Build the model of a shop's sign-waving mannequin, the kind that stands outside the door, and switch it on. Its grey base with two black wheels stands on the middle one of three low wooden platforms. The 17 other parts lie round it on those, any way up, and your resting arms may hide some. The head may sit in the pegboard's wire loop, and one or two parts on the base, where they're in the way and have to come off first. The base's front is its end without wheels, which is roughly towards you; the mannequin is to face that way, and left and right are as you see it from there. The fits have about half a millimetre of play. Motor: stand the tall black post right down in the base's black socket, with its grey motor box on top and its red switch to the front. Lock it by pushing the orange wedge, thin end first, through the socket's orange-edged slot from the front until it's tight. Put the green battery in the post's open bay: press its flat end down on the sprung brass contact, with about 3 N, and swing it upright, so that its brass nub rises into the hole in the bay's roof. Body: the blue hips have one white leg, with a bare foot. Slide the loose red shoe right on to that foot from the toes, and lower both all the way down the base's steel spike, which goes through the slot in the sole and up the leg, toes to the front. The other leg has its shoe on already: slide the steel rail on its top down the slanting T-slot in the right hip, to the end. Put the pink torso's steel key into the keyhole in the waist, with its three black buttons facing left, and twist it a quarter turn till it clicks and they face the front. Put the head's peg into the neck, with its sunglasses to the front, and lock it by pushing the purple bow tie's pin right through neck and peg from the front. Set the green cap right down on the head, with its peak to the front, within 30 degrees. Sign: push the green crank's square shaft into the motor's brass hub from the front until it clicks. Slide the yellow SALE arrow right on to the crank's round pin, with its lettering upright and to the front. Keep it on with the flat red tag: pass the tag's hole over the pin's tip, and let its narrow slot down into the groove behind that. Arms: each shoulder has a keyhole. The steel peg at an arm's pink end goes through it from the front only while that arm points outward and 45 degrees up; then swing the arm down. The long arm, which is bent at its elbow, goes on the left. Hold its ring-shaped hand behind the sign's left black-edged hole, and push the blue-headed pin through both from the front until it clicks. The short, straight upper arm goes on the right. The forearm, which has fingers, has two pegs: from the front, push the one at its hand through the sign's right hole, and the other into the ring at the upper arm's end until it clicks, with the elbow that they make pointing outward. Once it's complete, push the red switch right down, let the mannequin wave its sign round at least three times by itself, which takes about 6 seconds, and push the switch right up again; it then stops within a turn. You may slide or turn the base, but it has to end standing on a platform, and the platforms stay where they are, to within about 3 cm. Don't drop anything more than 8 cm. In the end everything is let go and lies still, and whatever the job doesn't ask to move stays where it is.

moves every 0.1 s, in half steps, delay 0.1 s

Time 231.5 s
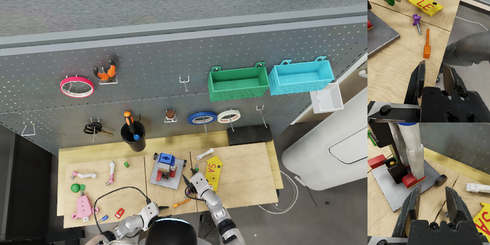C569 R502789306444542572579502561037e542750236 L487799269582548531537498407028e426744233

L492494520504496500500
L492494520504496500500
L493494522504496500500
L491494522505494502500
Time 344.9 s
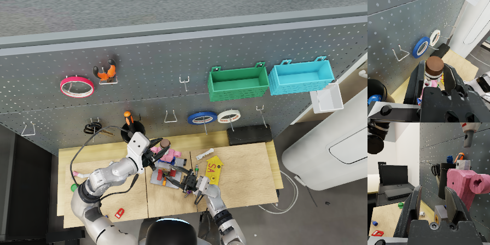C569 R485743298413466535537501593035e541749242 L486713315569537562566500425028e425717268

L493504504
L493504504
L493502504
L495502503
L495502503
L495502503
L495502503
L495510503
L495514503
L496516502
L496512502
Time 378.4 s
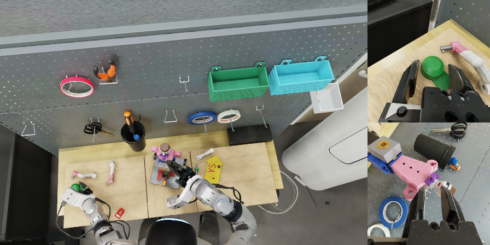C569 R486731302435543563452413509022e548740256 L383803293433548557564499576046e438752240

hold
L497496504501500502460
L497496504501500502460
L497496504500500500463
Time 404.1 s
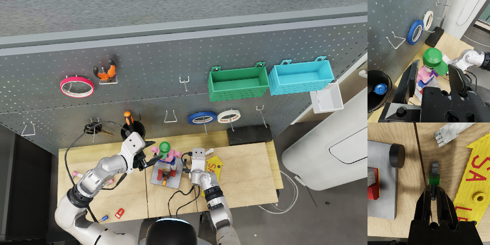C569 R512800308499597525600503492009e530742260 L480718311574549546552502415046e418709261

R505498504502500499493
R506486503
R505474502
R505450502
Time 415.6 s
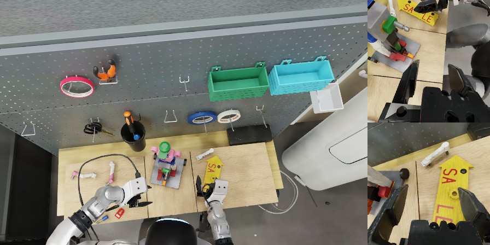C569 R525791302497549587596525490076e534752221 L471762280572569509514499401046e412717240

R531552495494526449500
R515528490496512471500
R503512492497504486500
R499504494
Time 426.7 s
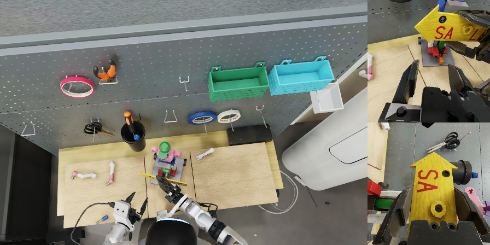C569 R474764295425501567501400503060e542750239 L460767282536541584592499461046e423727207

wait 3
R502500508
R504500516
R506500520
R504500512
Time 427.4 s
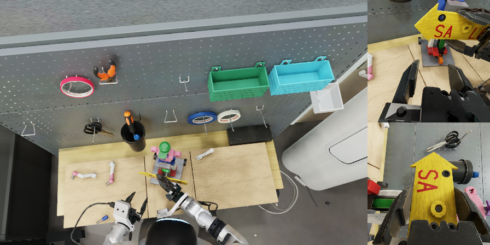C569 R474764297425501567501400503060e542749240 L460767282536541584592499461046e423727207

R504500512
R505500513
R505500518
R503500514500498500490
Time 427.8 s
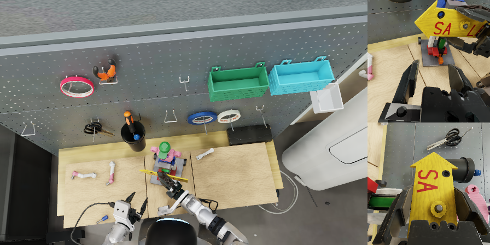C569 R474764299425501567501400503060e542749242 L460767282536541584592499461046e423727207

R503500510
R502500504
R504500503
hold
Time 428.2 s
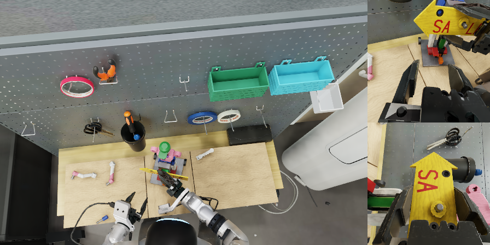C569 R474764300425501566501400503060e542749243 L460767282536541584592499461046e423727207

hold
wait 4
R500500500500500500514
R500500500500500500513
R507500492500500500512
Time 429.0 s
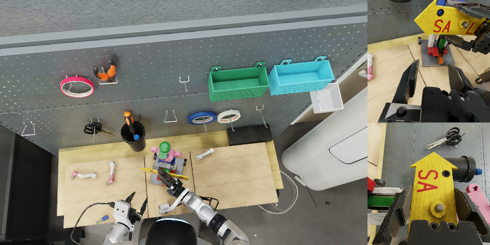C569 R475764300425501566501400503070e542749242 L460767282536541584592499461046e423727207

R514502484
R512500485
R510500484
R508500485
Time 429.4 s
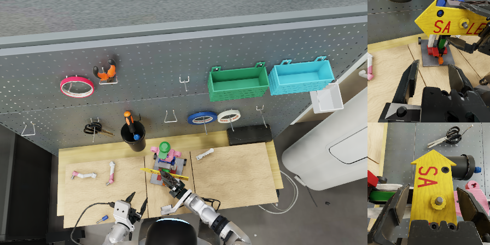C569 R477764299425501566501400503072e544748241 L460767282536541584592499461046e423727207

R512502485
R510500484
R510500484
R510500484
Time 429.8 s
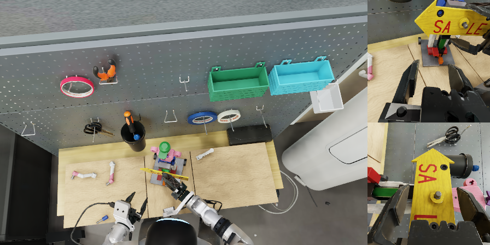C569 R479764297425501566501400503072e546748239 L460767282536541584592499461046e423727207

R507502487
R502502490
R499502494
R499502494
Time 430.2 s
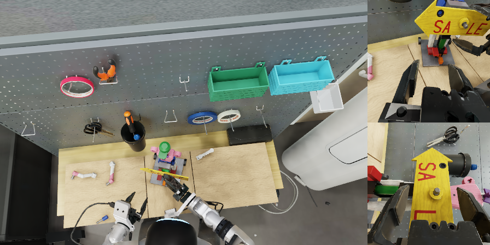C569 R480763296425501566502400503072e547748238 L460767282536541584592499461046e423727207

R499502494
R499504494
R499504494
R499504494
R499504494
R499504494
R499504494
R498502496
R498502496
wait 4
R497494495486500494500 L477524485485504510500
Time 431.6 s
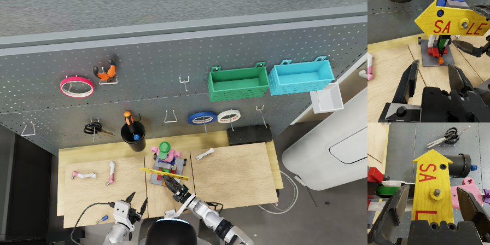C569 R480764295425501566501400503072e547748238 L460767282536541584592499461046e422726207

R493488490469500487500 L451548471467510519500
R494482476453498484500 L421578455448516529500
R495480464447496485500 L405592450439516534500
R510478463446494487500 L393600445433516537490
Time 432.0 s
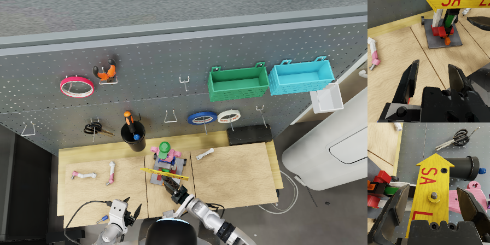C569 R479762292425523562491404525072e550747237 L450778275535565567588502452046e418720211

R522474473448496491500 L389600442434516538490
R541464483446498496490 L405584452445512533493
R550452492444498500490 L423568459455508526500
R551454498441494495483 L454540472472502515500
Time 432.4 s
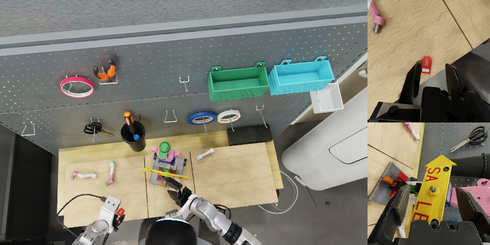C569 R485757288426545550486417554063e554744239 L436793267525589538582501443036e414717219

R544460502441488490488 L473520482484498508500
R538478516441492486483 L487506493495498503500
R536490531441498486488 L489502501
R531508534441506490483 L488500504
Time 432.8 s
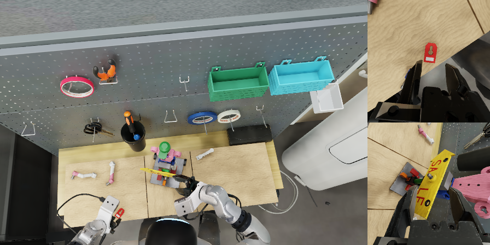C569 R491751291428564528476440576042e556738248 L434796264523592532582499443036e413718221

R524516528443508494489 L489500506
R515522519443512498494 L490500507
R511520517445512499500 L489500506
R507518514443514503500 L491500505
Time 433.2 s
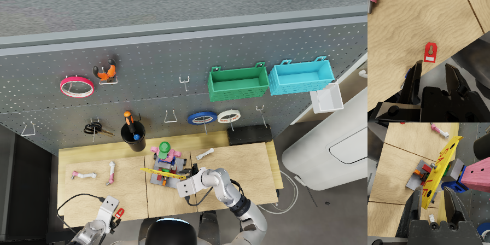C569 R494755295431572508478469592031e553735257 L433796264523592532582499443036e413718221

R506514515441516503500 L491500505
R505506513448516504500 L490498507
R504500512457514504500e493472531 L491500505
R502494508475508504500e499476521 L491500505
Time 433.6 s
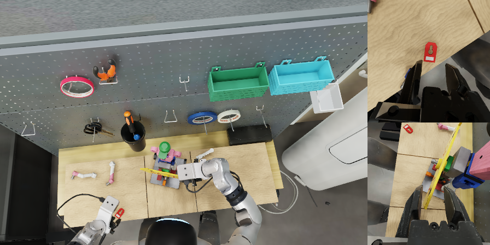C569 R495758297431572492486498599031e550733262 L433796264523592532582499443036e413718221

R501492506488504504500 L492498506
R498490505 L492498506
R499488507 L492498506
R499488507 L492500506
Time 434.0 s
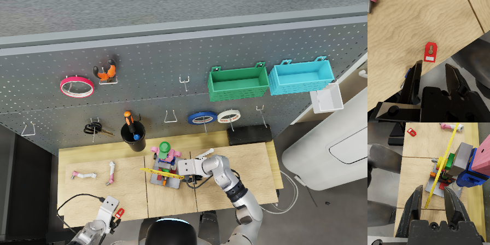C569 R495758297431571489487503599031e550731263 L433796264523592532582499443036e413718221

R499488507 L492498506
R500488509 L492500506
R500488509 L491500505
R499488507 L492500506
R499488507 L491500505
R499488507 L491498505
R499488507 L491500505
R499488507 L490498507
R499488507 L491498509
R499488507 L490498507
R501492506 L490498507
R500494504 L490498507
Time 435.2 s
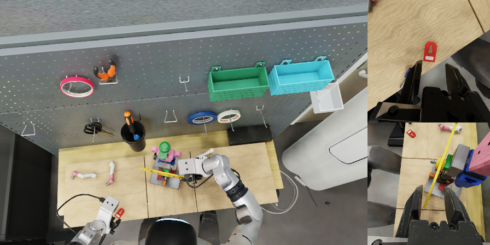C569 R495757297430571489488503599031e550731263 L433796264523592532582499443036e413718221

R502496504 L491498509
R501496502 L491498509
L492500506
L491500505
L491500505
L493500504
L494498505
L494498505
L494498505
L494498505
L494498505
L500514513
L505528518
L506536512
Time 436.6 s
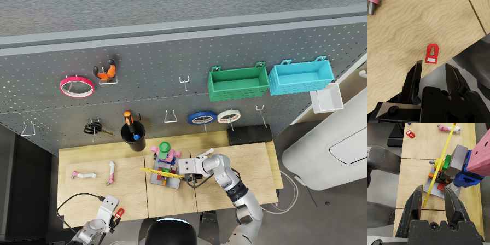C569 R495757298430570490488502599031e551730263 L434797267524591534583500444036e413719222

L500528496495498503500
L497524495
L498522501
L500522504
